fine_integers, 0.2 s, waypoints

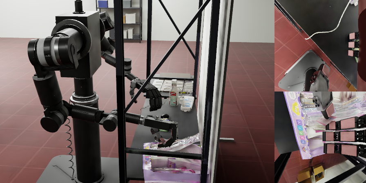R 521 -336 102, 57 51 -64, 56 -81 -16, 8, tips -19 94 156, -33 106 136, -39 117 105, -37 137 81. L 330 293 74, -28 -88 -37, -86 7 50, 106, tips -31 -94 162, 29 -206 205, 25 -228 177, 24 -246 145. Camera 518 -1775 925, -10 93 -34, 99 10 0
52146,-33574,10185,-24558,-6650,-10605,783,-1949,9437,15641,-3327,10580,13600,-3898,11710,10504,-3694,13676,8128,32982,29261,7449,15651,-12068,4544,10592,-3061,-9352,16228,2936,-20629,20487,2499,-22808,17680,2377,-24586,14534

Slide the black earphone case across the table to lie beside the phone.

52122,-33680,9955,-24583,-6614,-10498,2728,-2051,9399,15703,-3459,11675,14622,-4082,13291,11895,-3826,15255,9434,32958,29266,7445,15640,-12083,4549,10588,-3020,-9396,16168,2945,-20618,20477,2501,-22794,17669,2389,-24557,14511
